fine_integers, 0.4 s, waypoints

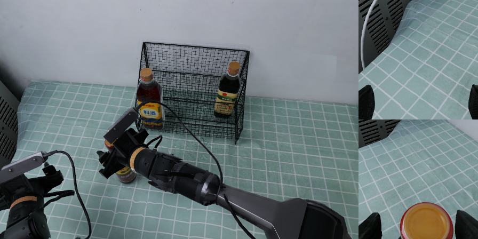R 259 241 223, 43 73 -54, 86 -51 0, 58. L 169 426 201, 65 53 -54, 60 -80 -6, 75. Camera -6 36 780, 54 6 -84, 10 -99 0
25931,24089,22314,-20861,-11855,-11465,5832,16891,42601,20062,-23669,-7515,-12554,7501

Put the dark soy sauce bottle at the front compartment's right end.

26111,24140,22528,-20768,-11747,-11493,5766,16890,42600,20068,-23653,-7507,-12575,7535
